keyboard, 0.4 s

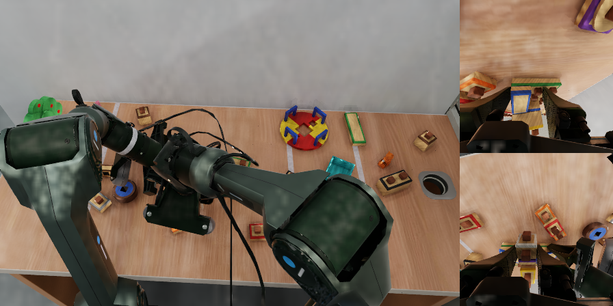R -64 638 358, 5 96 29, -97 -2 24, 31. L -114 684 446, 60 80 9, 5 -14 99, 56. Camera 712, 0 81 58, 100 0 0

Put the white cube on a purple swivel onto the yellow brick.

R> d1 w7 x31 L> x41
